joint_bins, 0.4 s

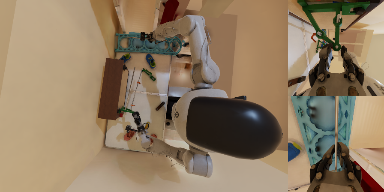R joints 29 -20 -88 -70 12 -3 3, 351 -672 86, 43 -23 -87, 4 -96 27, 7. L joints 92 -72 -79 -99 -18 -2 -49, 386 59 243, 49 -87 -3, 8 1 100, 25. Camera 323 -55 1189, 1 -4 -100, -99 -12 0

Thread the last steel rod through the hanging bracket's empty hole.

243 126 24 69 88 129 108 0 128 128 128 128 128 128 128 25
